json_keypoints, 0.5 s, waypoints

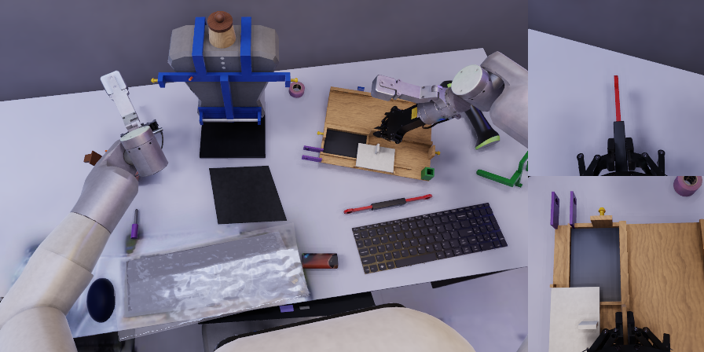R 501 -348 64, 24 43 -87, 91 -40 5, 5. L 651 233 47, 68 20 -71, 28 -96 -1, 14. Camera 124 29 848, 38 -9 -92, -22 -98 0
{"right": {"points": [471.9, -399.5, 167.8, 489.4, -342.5, 62.9, 512.3, -352.6, 64.2]}, "left": {"points": [569.3, 208.2, 131.6, 655.2, 216.5, 46.6, 645.8, 248.8, 46.9]}}

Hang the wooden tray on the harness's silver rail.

{"right": {"points": [405.0, -263.4, 223.4, 428.6, -206.5, 119.9, 447.1, -213.8, 122.0]}, "left": {"points": [483.5, 215.6, 208.7, 593.1, 194.9, 163.4, 594.8, 214.8, 162.7]}}
